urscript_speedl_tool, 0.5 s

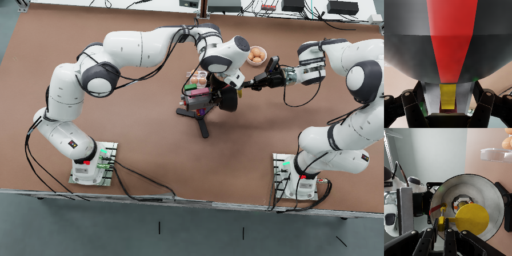R 264 1007 604, -98 -1 -21, -1 100 -1, 15. L 91 1040 567, -26 96 -6, 22 0 -98, 75. Camera 1276, 1 93 36, 100 -1 0

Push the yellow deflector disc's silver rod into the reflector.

speedl(in_tool([-0.001, 0.001, 0.016, 0.00, 0.00, 0.00]), a=5) # right
rq_move(254) # right
speedl(in_tool([0.000, 0.000, 0.000, 0.00, 0.00, 0.00]), a=5) # left
rq_move(155) # left
